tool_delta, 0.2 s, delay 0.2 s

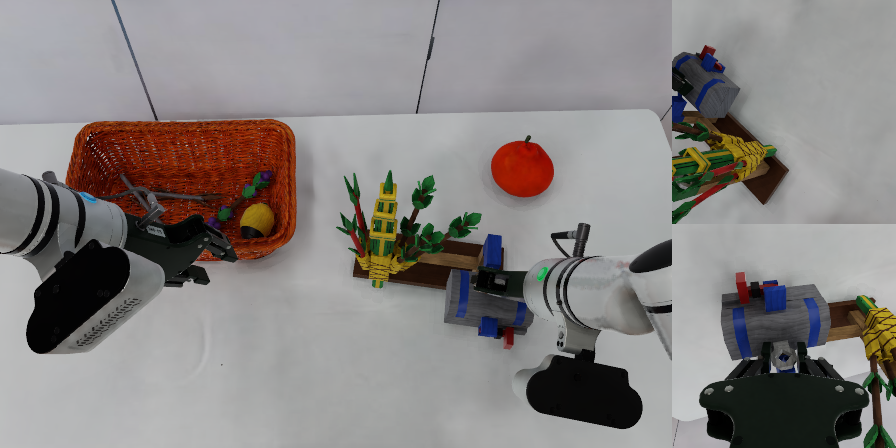R 181 650 292, -12 90 43, -97 -20 15, 23. L -127 569 282, 47 85 24, -76 53 -38, 33. Camera 764, 0 87 50, 100 0 0

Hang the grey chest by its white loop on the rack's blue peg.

R494503507500500500477 L500500500500500500501
